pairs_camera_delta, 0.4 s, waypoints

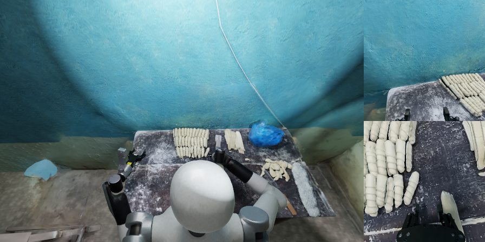R 235 264 1214, 5 18 98, 99 15 -7, 36. L -284 203 1062, 25 -52 82, 97 14 -21, 69. Camera 1144, -1 -66 -76

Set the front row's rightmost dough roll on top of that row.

R: position x=-45 y=-39 z=+24 rotation rx=-8.6 ry=+10.2 rz=+10.8 grip=-2
